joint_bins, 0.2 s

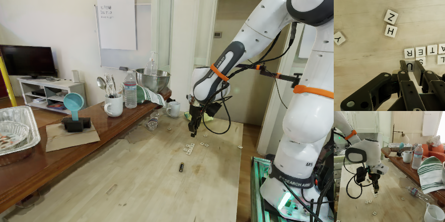R joints -23 -2 -1 -153 0 153 -17, 391 -167 63, 2 -1 -100, 12 99 0, 17. Camera 224 637 525, 34 -86 -39, -92 -39 4

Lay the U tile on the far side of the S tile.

133 142 132 137 127 133 128 1
